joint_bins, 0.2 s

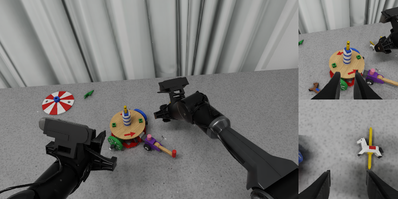R joints 21 102 -84 -5 43 10, 446 -148 74, 53 14 -83, 21 -98 -3, 42. L joints -64 69 -65 58 48 -69, 272 62 233, 85 -32 -43, -35 -94 0, 14. Camera 2 -30 654, 66 -7 -75, -10 -99 0

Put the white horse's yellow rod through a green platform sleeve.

122 136 123 126 132 133 92 128 128 128 128 128 128 34
